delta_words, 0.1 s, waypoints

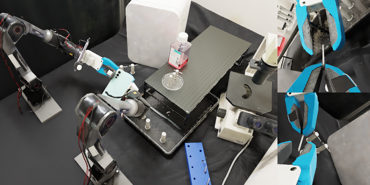R -76 780 697, -26 38 89, 61 -65 46, 33. L -105 778 730, 87 38 -32, -48 80 -37, 3. Camera 904, 0 79 62, 100 0 0

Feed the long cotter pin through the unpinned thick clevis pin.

R right 4 up 1 near 10 cw 2 tipleft 3 open 1 L ccw 1 close 3
